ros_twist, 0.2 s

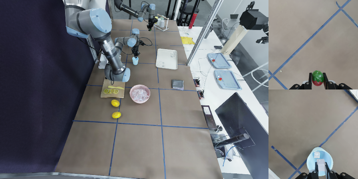R 328 -19 111, 0 0 -100, 70 -72 0, 19. L 516 630 103, -1 0 -100, -70 -72 1, 30. Camera 382 -1137 1019, -4 57 -82, 100 6 -1

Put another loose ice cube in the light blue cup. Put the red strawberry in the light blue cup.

right_twist: {linear: {x: -0.001, y: -0.001, z: -0.054}, angular: {x: 0.00, y: 0.00, z: 0.00}}
right_gripper: {position: 0.000}
left_twist: {linear: {x: 0.000, y: 0.000, z: 0.000}, angular: {x: 0.00, y: 0.00, z: 0.00}}
left_gripper: {position: 0.000}
